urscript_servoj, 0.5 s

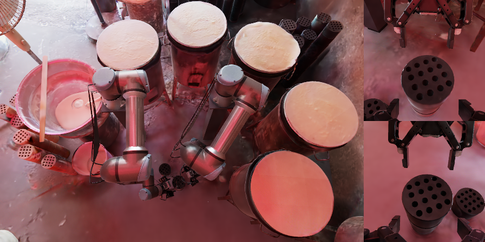R joints -126 23 90 -233 -107 -154, -400 -83 236, -22 52 -82, 92 40 1, 88. L joints -88 8 83 -167 -59 64, -445 17 235, 23 -51 -83, -92 -40 0, 87. Camera -571 -51 1834, 37 -1 -93, -3 -100 0
servoj([-2.1949, 0.3995, 1.5711, -4.0734, -1.8676, -2.6911]) # right
rq_move(0) # right
servoj([-1.5414, 0.1393, 1.4476, -2.9097, -1.0304, 1.1237]) # left
rq_move(0) # left

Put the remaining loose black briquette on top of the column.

servoj([-2.1907, 0.3675, 1.6190, -4.0895, -1.8679, -2.6887]) # right
servoj([-1.5475, 0.1023, 1.4875, -2.9106, -1.0329, 1.1173]) # left
